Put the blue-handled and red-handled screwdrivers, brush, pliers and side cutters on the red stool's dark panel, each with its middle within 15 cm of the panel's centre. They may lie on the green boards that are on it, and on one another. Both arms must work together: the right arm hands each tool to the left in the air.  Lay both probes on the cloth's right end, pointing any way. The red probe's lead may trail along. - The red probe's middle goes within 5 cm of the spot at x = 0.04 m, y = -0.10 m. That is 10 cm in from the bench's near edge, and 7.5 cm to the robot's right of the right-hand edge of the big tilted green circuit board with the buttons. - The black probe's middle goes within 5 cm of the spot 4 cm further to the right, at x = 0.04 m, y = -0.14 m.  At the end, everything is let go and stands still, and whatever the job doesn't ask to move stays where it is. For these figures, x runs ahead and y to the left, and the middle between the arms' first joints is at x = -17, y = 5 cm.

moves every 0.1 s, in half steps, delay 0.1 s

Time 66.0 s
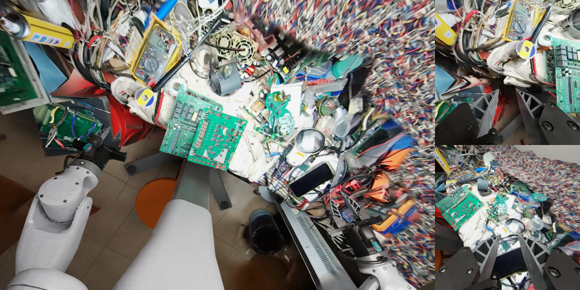C608 R589638165477574563594500535031e557580064 L428669207511589543595503470030e397583111

L616544531507500492500e525580541
L587556525505502493500
L550552515
L532538511
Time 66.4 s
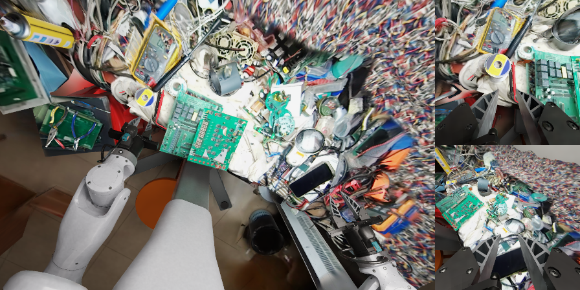C608 R589638165477574563594500535031e557580064 L448677213515587548595501470030e402597117

L515520503
L506508499
hold
hold
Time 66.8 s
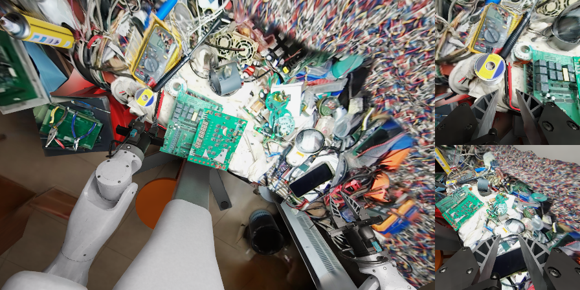C608 R589638165477574563594500535031e557580064 L451680214515586548595500470030e404601119

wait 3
L501510502
L503520505
L505536511
L506546512
L505544511
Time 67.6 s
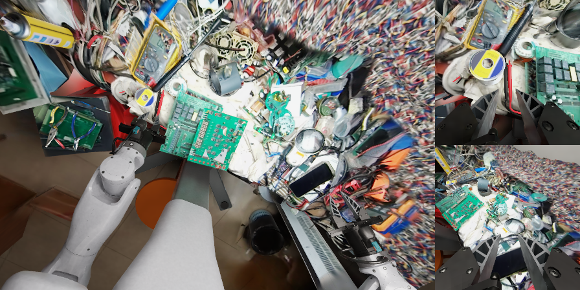C608 R589638165477574563594500535031e557580064 L452686215515587548595500470030e405603121

L505534509
L504522507
L503516505
L503508505
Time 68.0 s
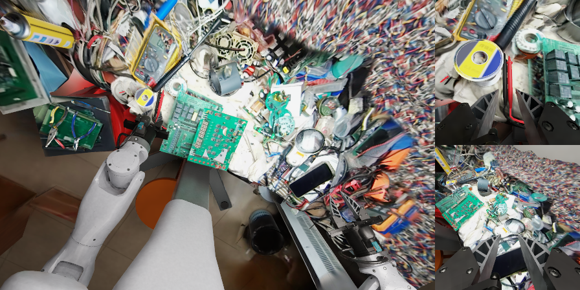C608 R589638165477574563594500535031e557580064 L452692216515587548595500470030e407606124

L500504504
hold
hold
hold
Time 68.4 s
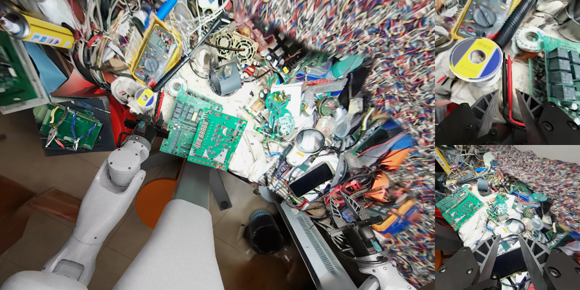C608 R589638165477574563594500535031e557580064 L453693217515587547595500470030e407606124

L499498503503500501470
L500498500503500501470
L499500498500500500484
L498502496498500501485
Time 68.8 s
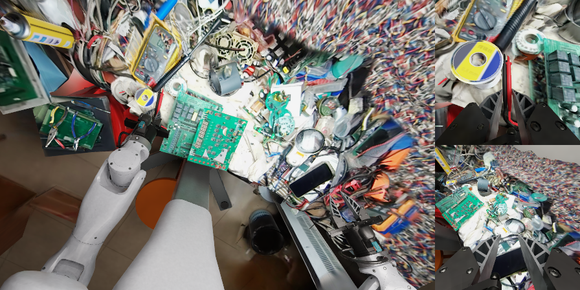C608 R589638165477574563594500535031e557580064 L453692217515586549595500470016e407606124

L499500498498500501485
L499500498500500500485
hold
hold
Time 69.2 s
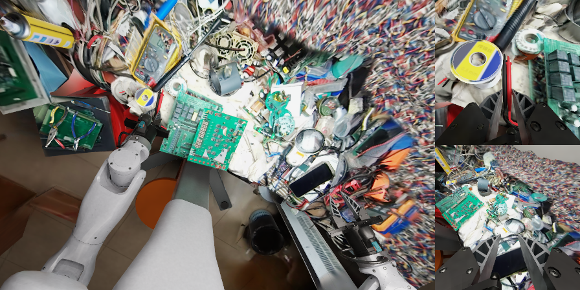C608 R589638165477574563594500535031e557580064 L453692217515586549595500470016e407606124

L495494485
L489486474
L472480458498516501490
L456478448500530500490
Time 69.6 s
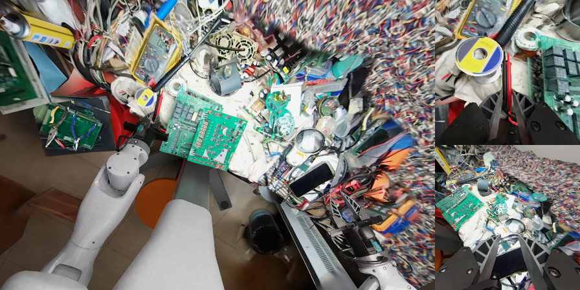C608 R589638165477574563594500535031e557580064 L452691214517586548595499468016e403602123

L429482440500552504490
L416486432500568504490
L421464450500578504490
L435444465498580505490
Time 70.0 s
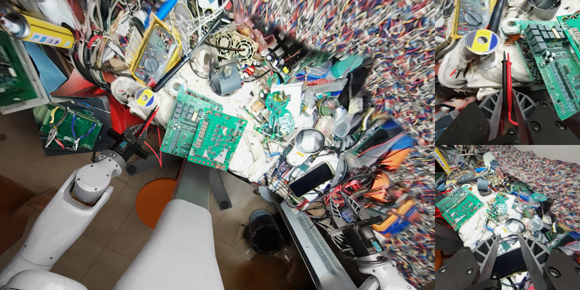C608 R589638165477574563594500535031e557580064 L440686203535585539575499434016e383584128

L476404506500578504490
L506380529500576504490
L559382537503574501490
L590400528503572501490
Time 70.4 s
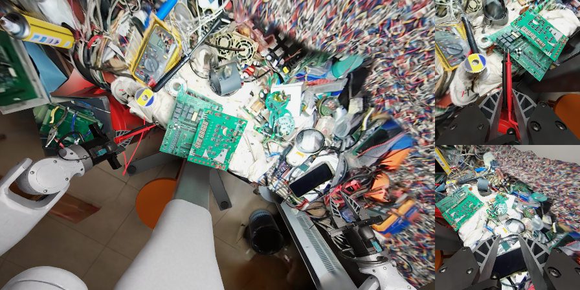C608 R589638165477574563594500535031e557580064 L437667203548587514530499405016e368565148

L624430515504564498490
L640454510504556498490
L646472491502550499490e557452754
L642480484504548500490
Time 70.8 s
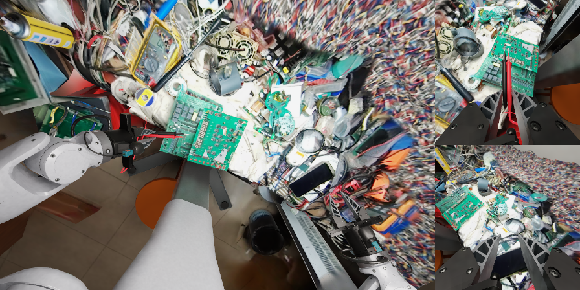C608 R589638165477574563594500535031e557580064 L462655206551586495491499400016e370561180

L639494461501546502490
L640504454502542504490e696452692
L641512442501538502490e691494634
L636514438501532502490
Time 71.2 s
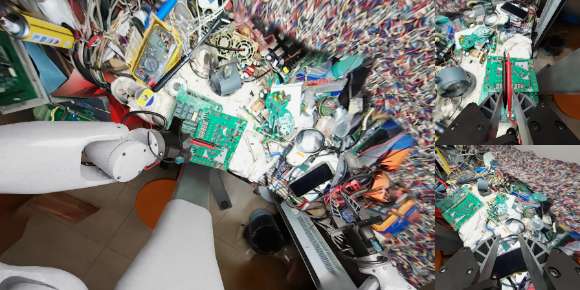C608 R589638165477574563594500535031e557580064 L490653200548586483465500406016e398550222

L634516437500528500490
L636516436499528498490
L630528438500528500490
L628538439500528500490
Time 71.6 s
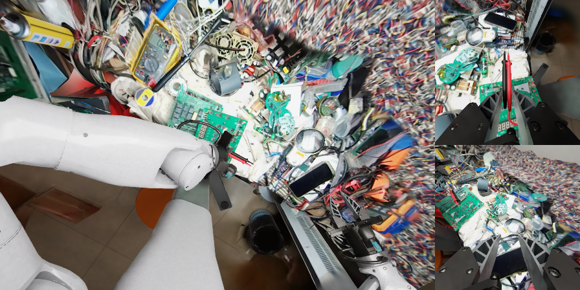C608 R589638165477574563594500535031e557580064 L516657189543586474448500415016e431556233

L604572445500526500490
L586600452499526498490e614580464
L549612464498520501490
L529606474499514503490
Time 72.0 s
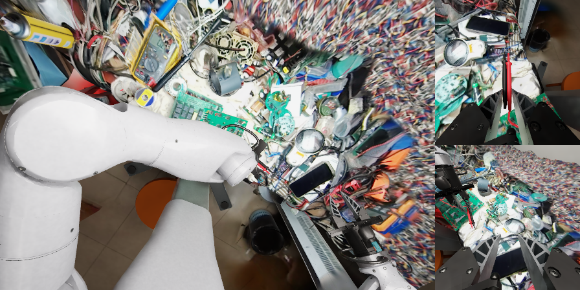C608 R589638165477574563594500535031e557580064 L536672180538586466433501426016e456568230

L511584486501508502490
L504562491
L498540496
L498528496
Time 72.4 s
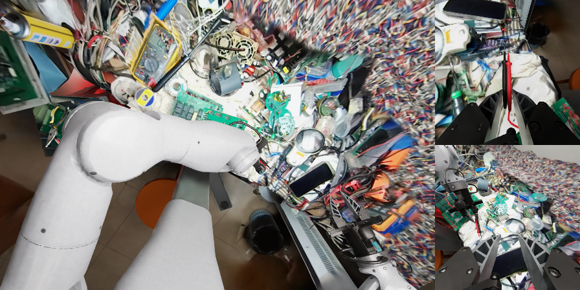C608 R589638165477574563594500535031e557580064 L539687178536586465429501429016e464577224

L501514497
L500506496
L501500497
hold
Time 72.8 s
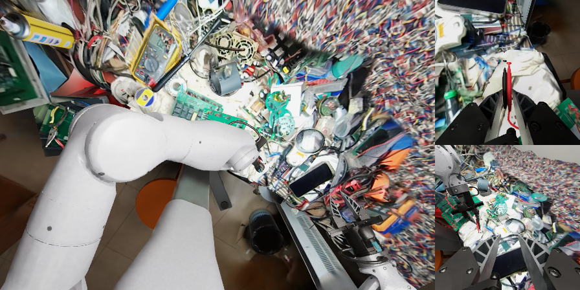C608 R589638165477574563594500535031e557580064 L539689178536587465429501429016e464579223

L499500498498500501515
L499500498498500501515
L501500497500500500512
hold
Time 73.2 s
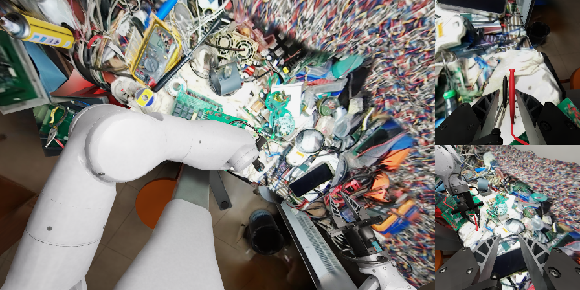C608 R589638165477574563594500535031e557580064 L539689178535586464429500429028e464579223

hold
hold
hold
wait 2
L499486498
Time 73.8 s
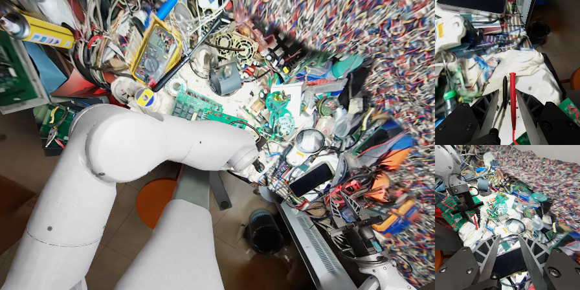C608 R589638165477574563594500535031e557580064 L539689177536587465429500429029e464579224

L500472500
L497448508
L496432513502496499500
L475416526501490497500
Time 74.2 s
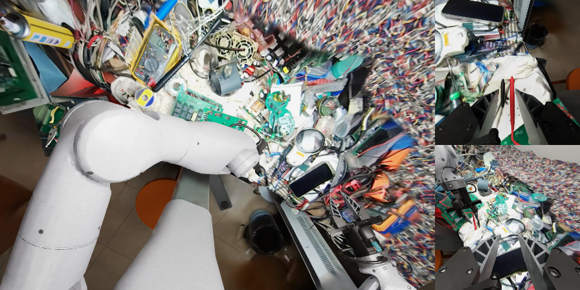C608 R589638165477574563594500535031e557580064 L538683177535587464429500429029e462575226

L453406535498488496500
L440406546498484496500
L441408548498482496500
L448422540499484498500
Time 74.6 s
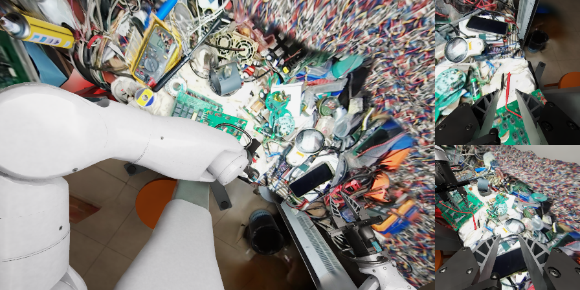C608 R589638165477574563594500535031e557580064 L529665182540585466436500423029e448564232

L457436535501488497500
L472456523501492497500
L480470519499494498500
L490486512
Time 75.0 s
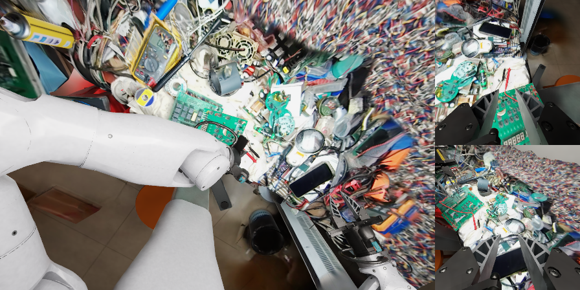C608 R589638165477574563594500535031e557580064 L521654187543585469442500419029e435556234

L496494509
L497498504
hold
hold
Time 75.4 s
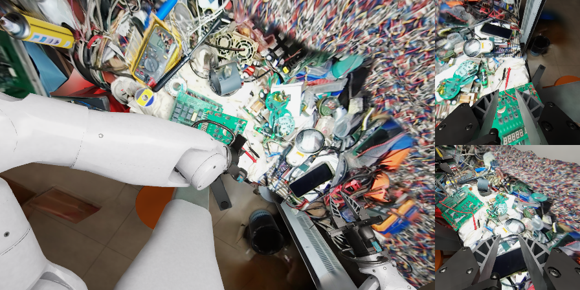C608 R589638165477574563594500535031e557580064 L520653188544584469442500418029e433555234

L500500504
L500500504
hold
hold
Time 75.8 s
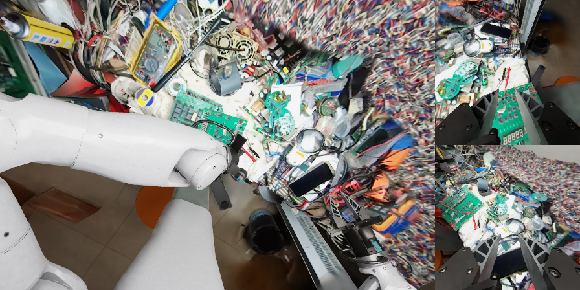C608 R589638165477574563594500535031e557580064 L520653188544584469442500418029e433555234

hold
hold
hold
hold
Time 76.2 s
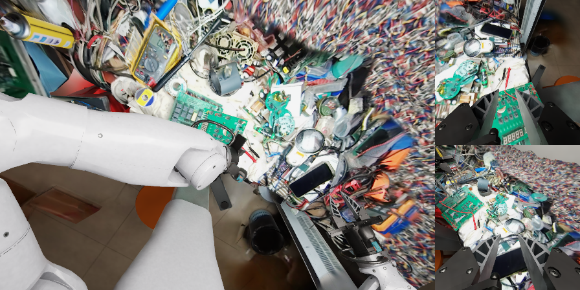C608 R589638165477574563594500535031e557580064 L520653188544584469442500418029e433555234

hold
hold
hold
hold
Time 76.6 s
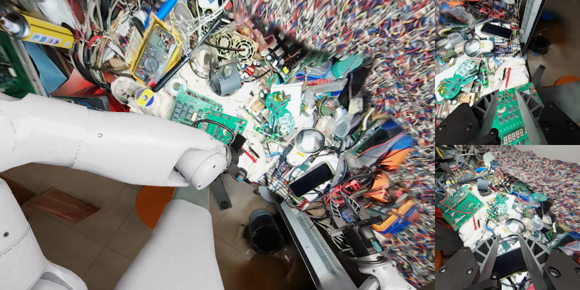C608 R589638165477574563594500535031e557580064 L520653188544584469442500418029e433555234

done
